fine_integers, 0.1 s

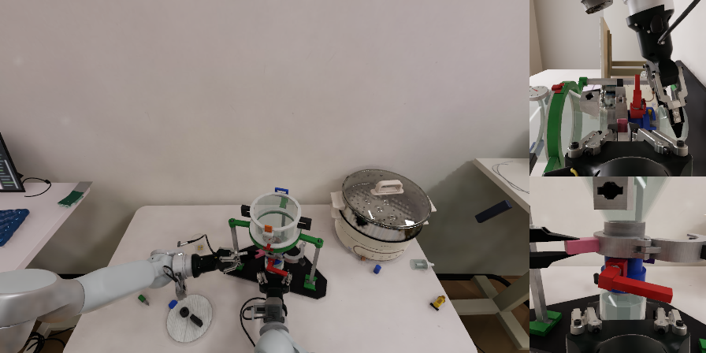R 558 -26 63, 96 -1 -27, -1 -100 0, 63. L 531 32 153, 21 -98 0, -1 0 -100, 14. Camera 100 -9 833, 76 2 -65, 2 -100 -1
55798,-2639,6304,25016,-142,18875,6290,53060,3241,15340,-2311,21115,-21128,1389

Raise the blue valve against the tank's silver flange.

55781,-2636,6278,25019,-125,18849,2790,53060,3241,15341,-2311,21119,-21113,0
